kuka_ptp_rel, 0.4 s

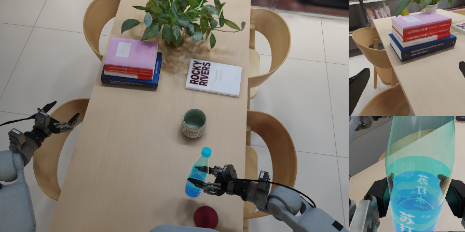R joints -39 8 -16 129 83 -10 -25, 342 -26 159, 27 92 -28, 86 -36 -37, 58. L joints 68 -48 -64 -97 -30 31 49, 544 460 161, 89 -36 -27, -37 -93 1, 100. Camera 33 30 1166, 46 3 -89, 11 -99 2

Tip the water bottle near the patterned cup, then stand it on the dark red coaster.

R: PTP_REL {A1 -3.95, A2 -10.04, A3 -2.69, A4 2.89, A5 -13.75, A6 17.33, A7 -3.73}
R: GRIP(17.6)
